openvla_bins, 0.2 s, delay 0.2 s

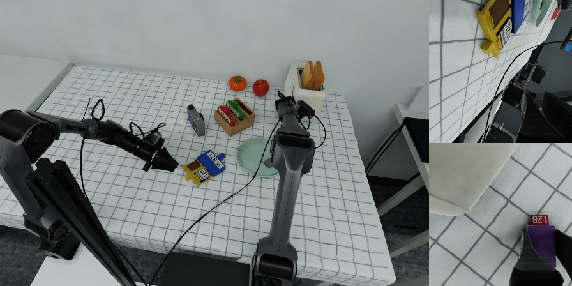R 324 -35 988, 38 41 83, 47 68 -56, 30. L -135 74 786, 85 50 17, 49 -66 -56, 16. Camera 766, 1 -62 -78

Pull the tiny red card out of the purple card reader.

124 125 118 128 125 126 0 128 128 128 128 128 128 40
